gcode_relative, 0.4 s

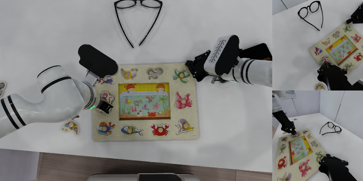R 422 -118 21, 33 57 -75, 87 -50 0, 0. L 307 130 30, 12 -9 -99, -57 -82 0, 12. Camera 151 2 852, 23 4 -97, 1 -100 -4

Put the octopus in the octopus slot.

T2 G91 G1 X-0.3 Y-0.7 Z-3.7 A5.2 B-3.0 C0.9 S0.0
